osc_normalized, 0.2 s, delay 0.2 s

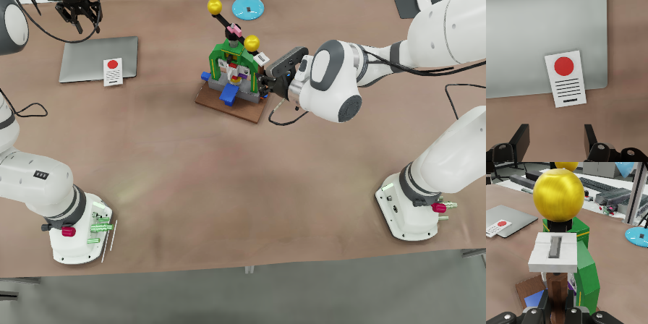R 334 -77 248, 72 48 -50, 57 -82 2, 18. L 592 495 218, -17 0 -99, -7 -100 1, 56. Camera -315 14 1057, 41 -2 -91, -6 -100 -1

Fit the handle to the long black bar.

[-0.004, 0.001, 0.030, 0.000, 0.000, 0.000, 1.00, 0.000, 0.000, 0.000, 0.000, 0.000, 0.000, -0.28]
